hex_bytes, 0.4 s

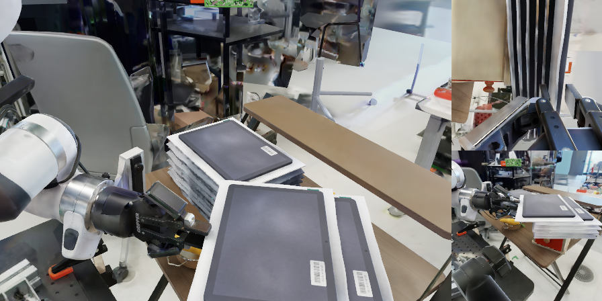R -36 400 421, 95 7 -31, 7 -100 -1, 25. Camera 572, 0 51 86, 100 0 0

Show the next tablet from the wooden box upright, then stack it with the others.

82780493880580680F7F4
